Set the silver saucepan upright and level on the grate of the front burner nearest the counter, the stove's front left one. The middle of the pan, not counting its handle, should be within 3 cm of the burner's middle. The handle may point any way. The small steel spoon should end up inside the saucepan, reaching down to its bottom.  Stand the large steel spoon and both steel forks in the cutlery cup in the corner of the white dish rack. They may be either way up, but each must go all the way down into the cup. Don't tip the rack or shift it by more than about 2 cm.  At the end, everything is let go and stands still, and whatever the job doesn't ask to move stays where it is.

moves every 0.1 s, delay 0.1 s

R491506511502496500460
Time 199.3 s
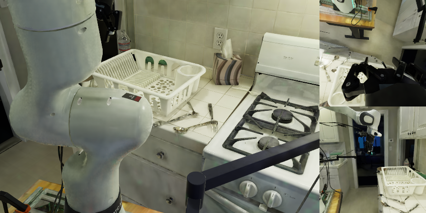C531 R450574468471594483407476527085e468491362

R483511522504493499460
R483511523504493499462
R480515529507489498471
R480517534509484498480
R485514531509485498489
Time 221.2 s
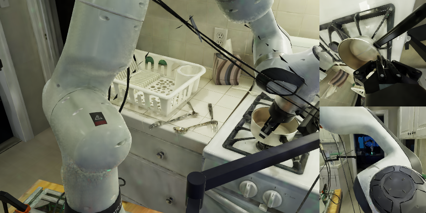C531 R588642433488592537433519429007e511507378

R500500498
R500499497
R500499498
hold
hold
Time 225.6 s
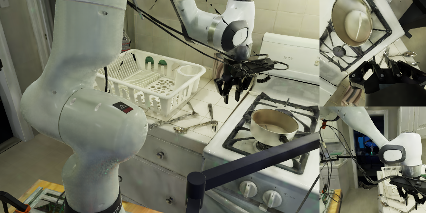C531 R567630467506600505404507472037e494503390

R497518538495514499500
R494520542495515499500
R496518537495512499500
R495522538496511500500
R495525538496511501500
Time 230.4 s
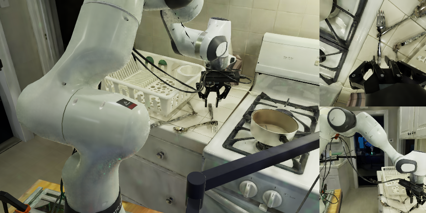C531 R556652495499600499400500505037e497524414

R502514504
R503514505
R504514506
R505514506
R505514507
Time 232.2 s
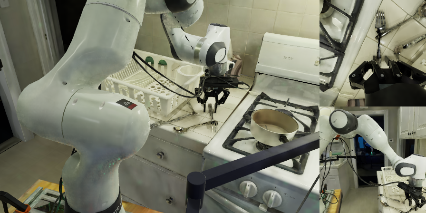C531 R555657494498600498400499506034e498526415

R500500500500500500467
R500501500500500500476
R499502499500500500485
R499502499500500500486
R499502499500500500486
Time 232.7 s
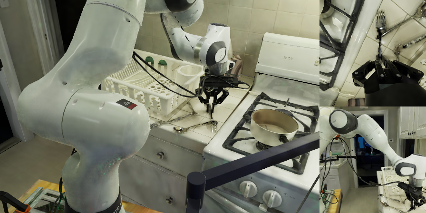C531 R555657494499600498400499506015e498526414

R499502499500500500487
R500502500
R500502500
R500502500
R500502500
R500488500
R500475500
R499459503506497501490
R498445507512495501490
R495435512518492502490
R495431515522490502490
R494432517525489502490
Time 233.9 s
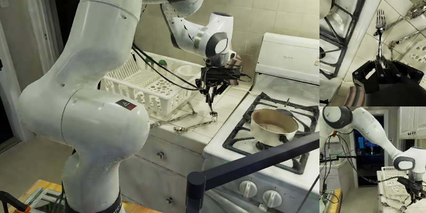C531 R553642498495599511400495501014e497518407

R493434519525488502490
R492438521526488502490
R492441523525488501490
R492445525525489501490
R493447526525489501490
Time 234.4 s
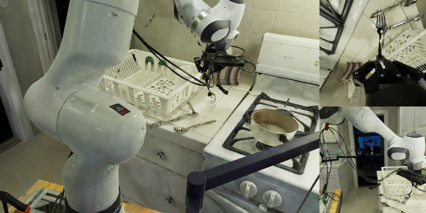C531 R548622505486592538401490487014e497508396

R493449528525490502490
R494451528525490502490
R494453529525490503490
R493453531525489504490
R493454534525489505490
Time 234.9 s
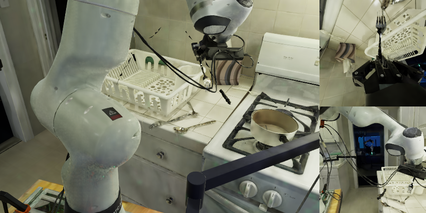C531 R543606515475575562404490473014e498505391

R494454537526489505490
R495457540526489505490
R496461543527489505490
R498469544525490506490
R501476542523492505490
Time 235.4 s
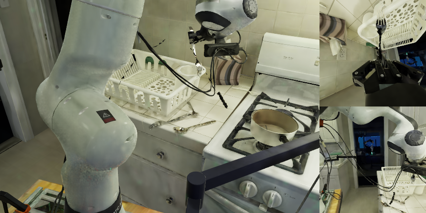C531 R536592526461552576409492459014e501506390

R504482538520493504490
R507486530515495503490
R508489526514496502490
R509491524513497502490
R508492522512497502490
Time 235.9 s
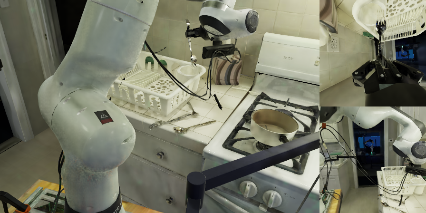C531 R533589535453534581413495452014e508512393

R509493520511497502490
R509493519511497501490
R510493519511497501490
R510493518511498501490
R510493516509498501490
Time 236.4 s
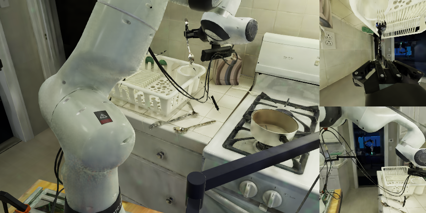C531 R532590540450526582414497449014e511516396

R511493513508499501490
R511492510506499500490
R511492508505499500490
R511491507505499499490
R511492507505499499490
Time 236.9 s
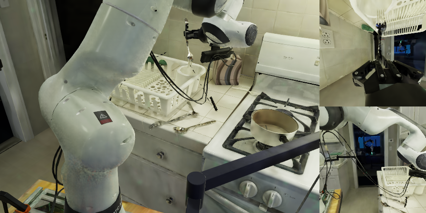C531 R532589542449523583415497448014e513519397

R510494506504500499490
R506498504
R502500502
hold
hold
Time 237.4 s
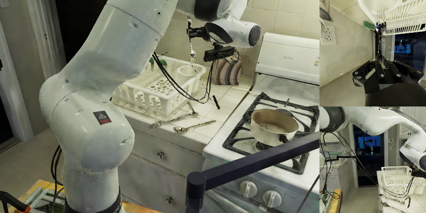C531 R535588543449520584415500448014e514521398

hold
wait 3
R500515499
R500530499
R500537499
R500546499
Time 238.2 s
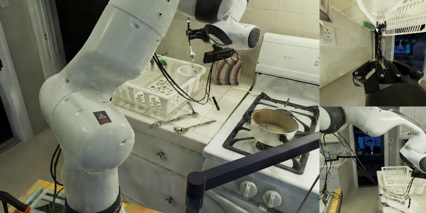C531 R534592543448520583415500447014e516523398

R501547500
R503544501
R503531502
R504525503
R504520504
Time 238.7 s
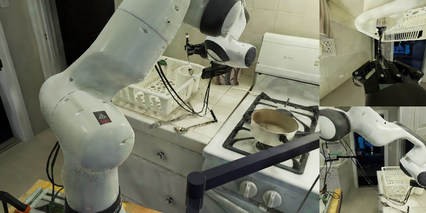C531 R533607542448520583415499447014e519529401

R504519504
R503519504
R503518504
R503517504
R503515504
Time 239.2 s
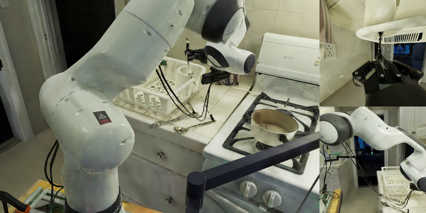C531 R534611542448519583415499447014e521532402

R502515504
R502515504
R502512504
R502510504
R502507504
